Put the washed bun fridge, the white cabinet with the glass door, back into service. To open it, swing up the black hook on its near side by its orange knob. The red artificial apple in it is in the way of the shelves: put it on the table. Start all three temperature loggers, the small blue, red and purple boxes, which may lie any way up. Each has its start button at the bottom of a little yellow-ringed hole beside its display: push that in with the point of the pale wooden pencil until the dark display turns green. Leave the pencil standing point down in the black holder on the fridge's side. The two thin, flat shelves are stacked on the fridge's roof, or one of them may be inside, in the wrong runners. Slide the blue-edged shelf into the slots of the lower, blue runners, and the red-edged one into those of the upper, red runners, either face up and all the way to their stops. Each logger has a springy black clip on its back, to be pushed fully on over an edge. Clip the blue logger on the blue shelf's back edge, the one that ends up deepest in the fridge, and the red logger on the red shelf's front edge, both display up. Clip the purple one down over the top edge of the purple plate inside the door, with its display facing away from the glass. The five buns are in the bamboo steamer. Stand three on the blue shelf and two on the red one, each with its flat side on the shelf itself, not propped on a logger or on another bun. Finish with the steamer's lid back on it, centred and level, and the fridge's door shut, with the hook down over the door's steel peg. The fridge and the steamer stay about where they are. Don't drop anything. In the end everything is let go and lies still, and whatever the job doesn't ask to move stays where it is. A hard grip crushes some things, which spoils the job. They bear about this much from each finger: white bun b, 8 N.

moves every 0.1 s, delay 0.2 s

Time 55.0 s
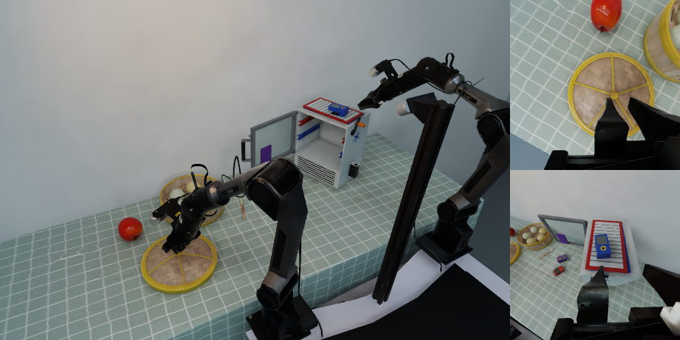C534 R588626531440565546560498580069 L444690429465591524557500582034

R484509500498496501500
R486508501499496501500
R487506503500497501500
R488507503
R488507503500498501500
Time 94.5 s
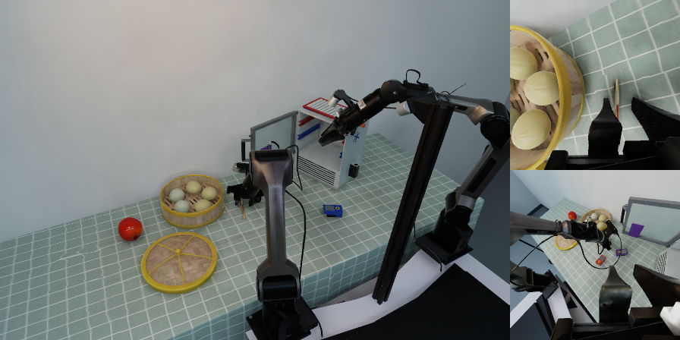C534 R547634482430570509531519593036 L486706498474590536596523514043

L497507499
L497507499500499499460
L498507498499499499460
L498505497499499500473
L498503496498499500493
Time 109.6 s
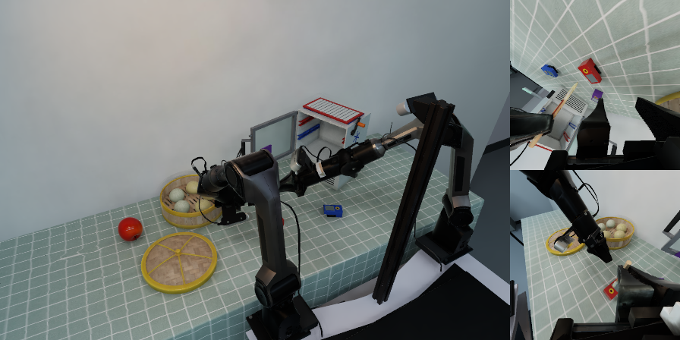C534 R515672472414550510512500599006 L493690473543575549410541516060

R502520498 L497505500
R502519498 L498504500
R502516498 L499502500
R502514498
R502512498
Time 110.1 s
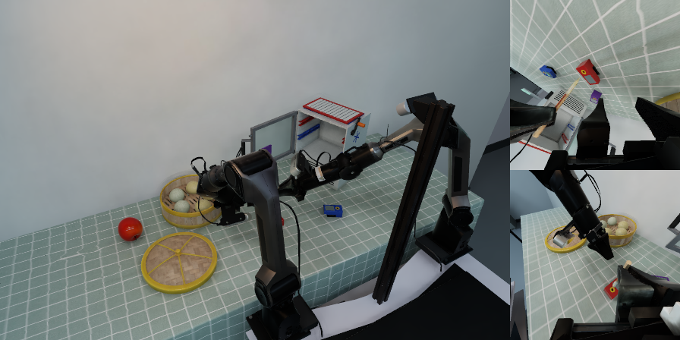C534 R515676472414550510511500599006 L493691473543576548410541515060

R502511498
R502511498
R502511498
R502509498
R501505499
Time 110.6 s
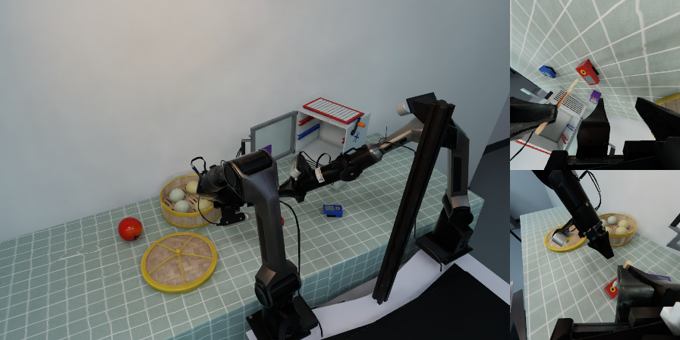C534 R515677472414551510511500599006 L493691473543576548410541515060

hold
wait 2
R500501502
R500502504501501500494
R500502505
R500503505
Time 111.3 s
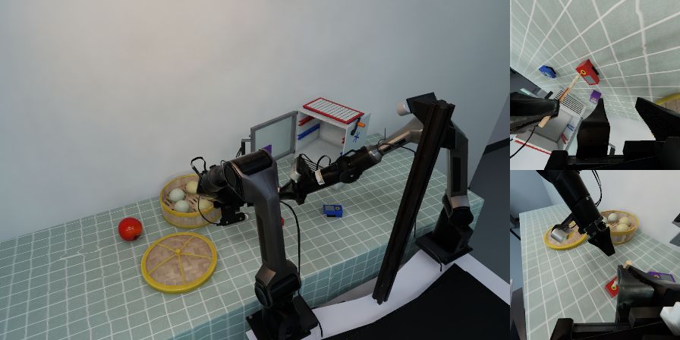C534 R515679472415551509511501599006 L493691473543576548410541515060

R500502504
R500501503
R500500502
R500500502
R500500502
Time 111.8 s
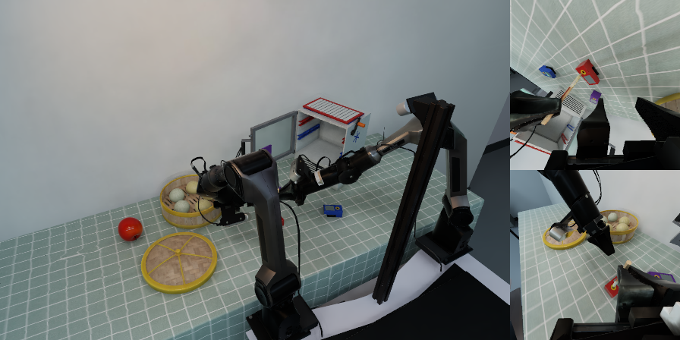C534 R515679472415551510511500599006 L493691473543576548410541515060

R500500502
R500500502
R500499502
R500499502
R500499502
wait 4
R499502500
R499504500499500499494
R499506500
R498506500
R498506500500500499494
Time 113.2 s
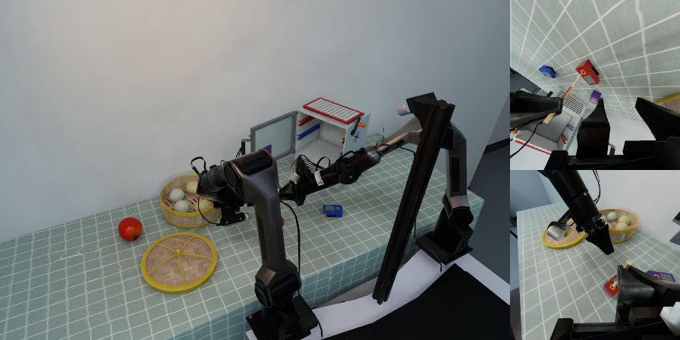C534 R515681472415552510512501599006 L493691473543576548410541515060

R498507500
R499507500
R499505500
R499504500
R500505500
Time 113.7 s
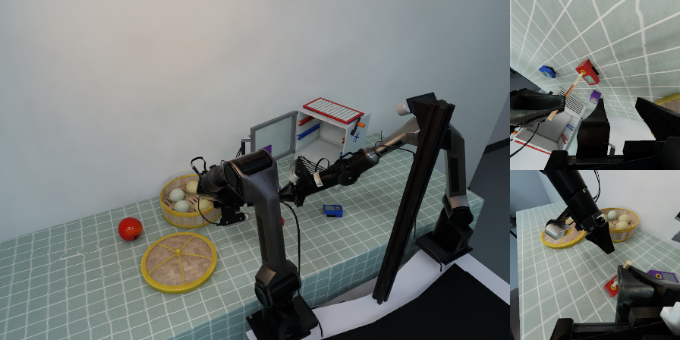C534 R515681472415552510512501599006 L493691473543576548410541515060

R500505500
R500504500
R500504500
R500504500
R501504500
R501504500
R501504499
R501503500
R501503500
R501503499
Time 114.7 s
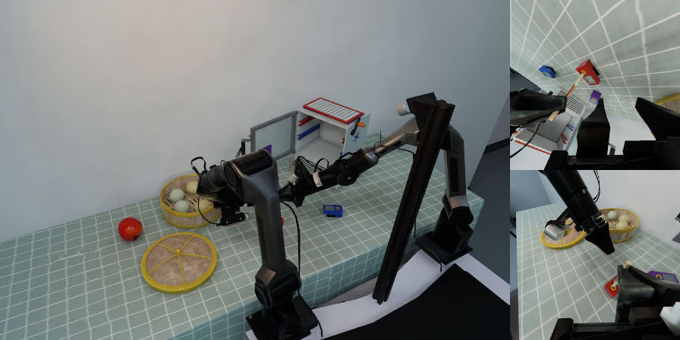C534 R514681473415552510512501599006 L493691473543576548410541515060

R501503499
R501503499
R501495500500500500494
R501487500501500502494
R501480500501500503494
R501473500501500505494
R500474500501500505494
R498475500501500506494
R498478499500500505494
R498479499501500505494
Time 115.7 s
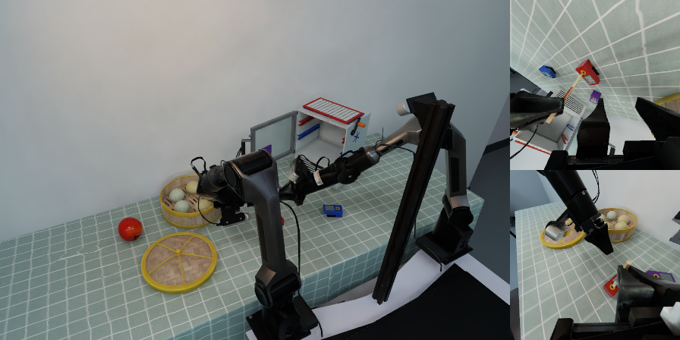C534 R515680473416552511512500599006 L493691473543576548410541515060

R498479499500500506494
R497479500501500506494
R497482500500500505494
R498488499500500504494
R498492500
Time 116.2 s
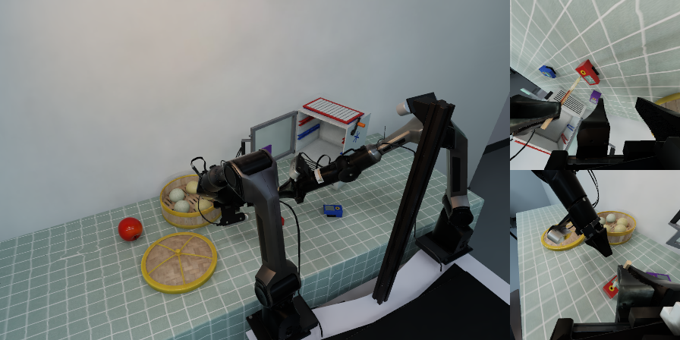C534 R515677473414551511513499599006 L493691473543576548410541515060

R498496500
hold
hold
hold
hold
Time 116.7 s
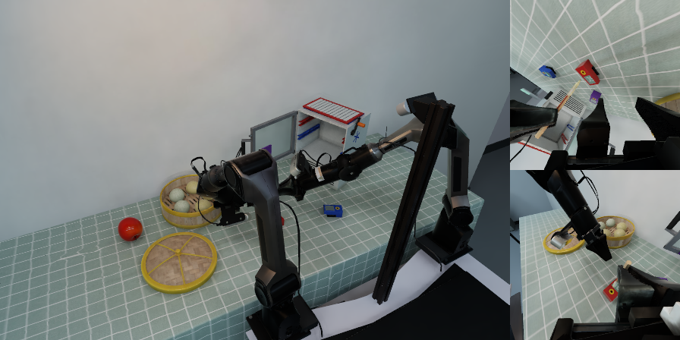C534 R514675473413548511513500599006 L493691473543576548410541515060

R500499515500503499494 L504496513503497498500
R499498531500507499494 L509491526506493496500
R499498539500509499494 L512488534508491494500
R500501544500510497494 L513486537509489493500
R500505545499510496494 L513486538509489492500
R500507544499509496494 L512486536509489493500
R501508541499509496494 L508490524506493495500
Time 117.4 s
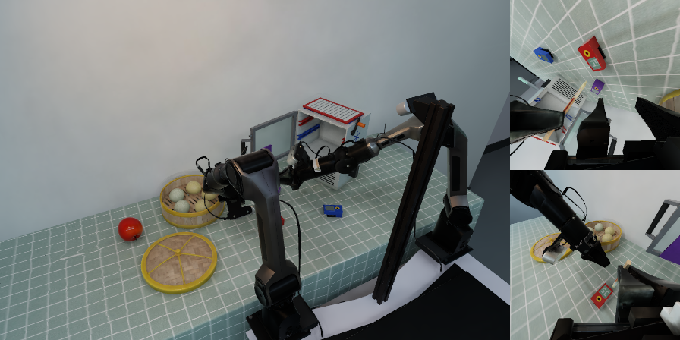C534 R513672487414547520523500597006 L496688485541569560412546509060

R501508535500508496494 L504495512503496498500
R501508529501506496494 L502498505
R501508524500505496494 L501499502
R501508521499504497494 L502499502
R501508514499503497494 L502499502
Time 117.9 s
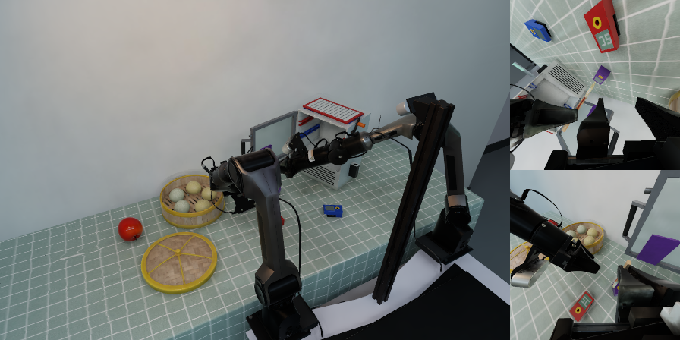C534 R513672501418549529534501594006 L498686490540565565413548505060

R501512508500501497494 L501499501
R501515504
R500517503
R500516503
R501516503
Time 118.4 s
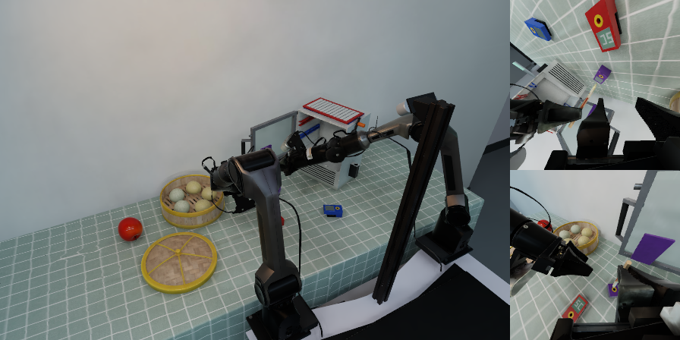C534 R513674504419550531536501593006 L498685491540564565413549505060

R501515503500501498494
R502513503
R502512502
R502511501
R502510500
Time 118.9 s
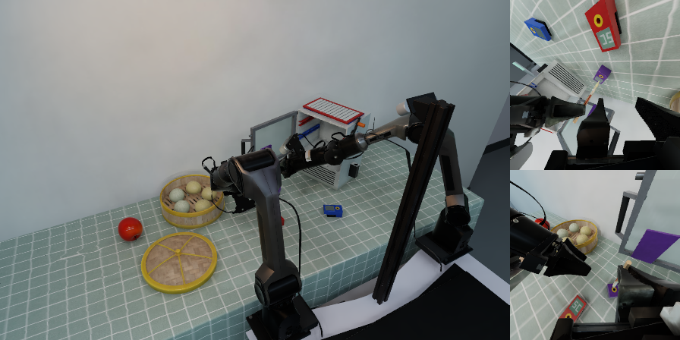C534 R512676504419550532537501593006 L498685491540564566413549505060

R502510500
R502510500
R502508500
R502506500
R501503500
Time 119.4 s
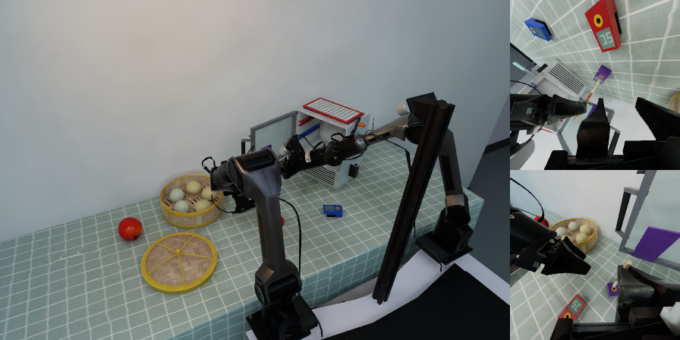C534 R513678504420551532537500593006 L498685491540564566413549505060

hold
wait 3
R500500502
R500501503
R500502504
R499502504
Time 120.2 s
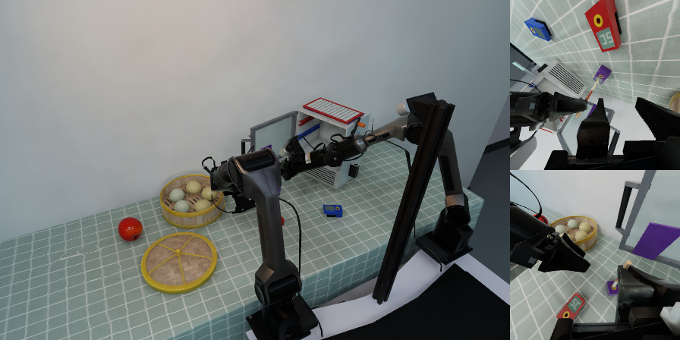C534 R513679505420552532537500593006 L498685491540564566413549505060

R499500503
R499499501
R498497500
R498497500
R498497500
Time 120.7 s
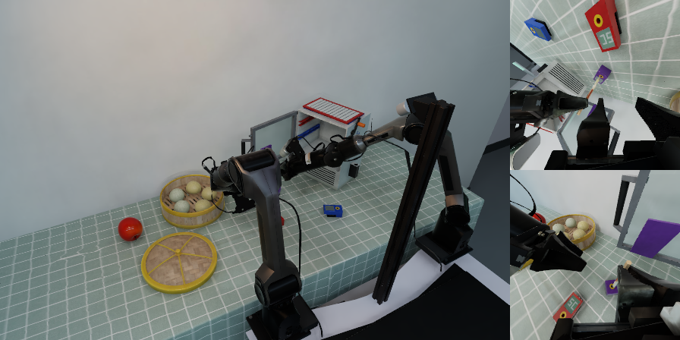C534 R513680506421552532537501593006 L498685491540564566413549505060

R498497500
R498497500
R498497500
R499498500
R499498500
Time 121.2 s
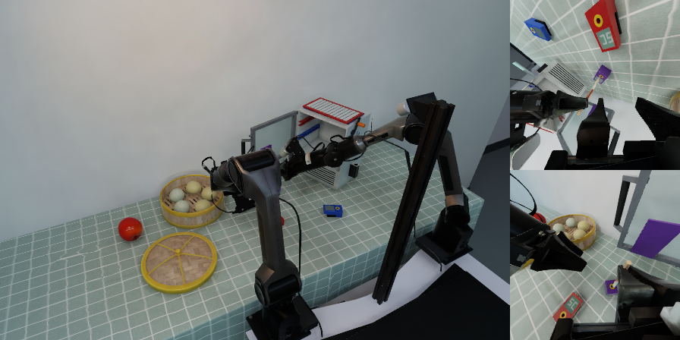C534 R513680506421552532537500593006 L498685491540564566413549505060

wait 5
R499502500
R499504500
R499506500500501499494
R499507500
R499508501499501499494
R499509501
R500508500
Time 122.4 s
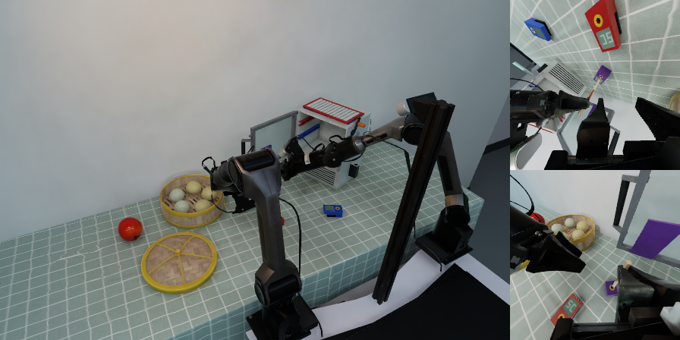C534 R513681507421552533538500593006 L498685491540564566413549505060

R501506499
R501506499
R501507499
R501506498
R501506499
R501505499
R502505500
R502504499
R501504499
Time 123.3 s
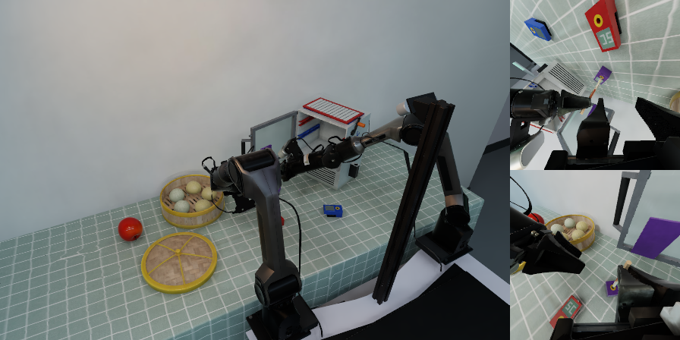C534 R512681507421551532538501592006 L498685491540564566413549505060

R501504499
R501503499
R501503500
R501503500
R501503500
R501503499
R501502499
R501502500
R501502500
R501502500
R501502500
R501502500
R501502500
R501502499
R501494500
R501486500501500502495
R501479500501500503495
R500472500502499504495
R499473500502500505494
R498474500503500505494
R497475501504499506494
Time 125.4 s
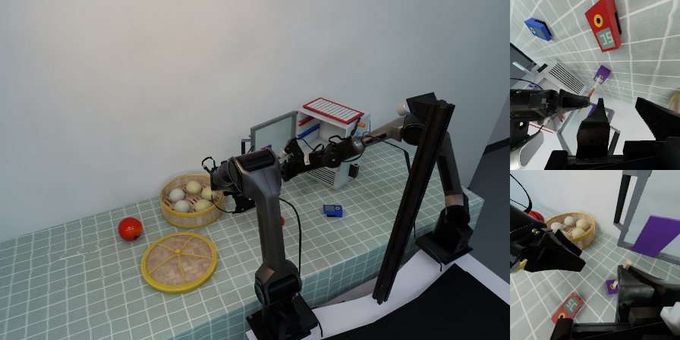C534 R513681506421553532538501593006 L498685491540564566413549505060

R497475502503500506495
R496475502502500506495
R496474502503500506494
R496478502502500506494
R496484501502500504494
